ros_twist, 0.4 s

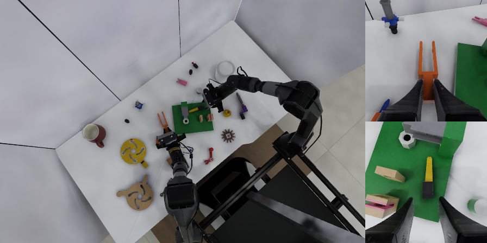R 383 -127 63, 15 49 -86, 96 -29 0, 32. L 407 103 34, 81 -25 -53, -30 -96 0, 14. Camera 240 140 1022, 15 -12 -98, -63 -78 0

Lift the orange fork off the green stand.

right_twist: {linear: {x: 0.000, y: 0.000, z: 0.000}, angular: {x: 0.00, y: 0.00, z: 0.00}}
right_gripper: {position: 0.032}
left_twist: {linear: {x: 0.001, y: 0.003, z: -0.031}, angular: {x: 0.00, y: 0.00, z: 0.00}}
left_gripper: {position: 0.009}
